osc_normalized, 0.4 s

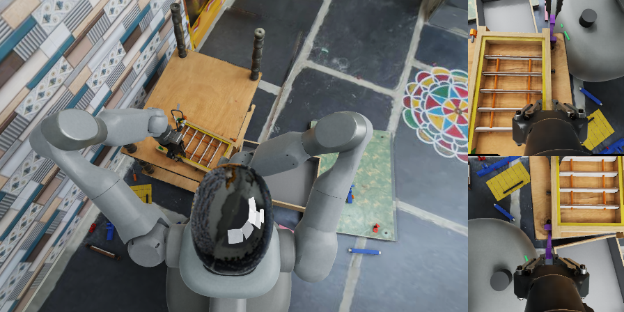R 276 37 375, 5 18 -98, 94 -33 -2, 13. L 369 241 377, -9 -23 -97, -94 33 1, 20. Camera -41 0 1533, 36 2 -93, 9 -100 2

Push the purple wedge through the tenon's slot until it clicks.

[-0.016, -0.015, 0.037, -0.010, -0.011, -0.017, 1.00, 0.004, -0.002, 0.001, 0.000, 0.000, 0.000, 1.00]
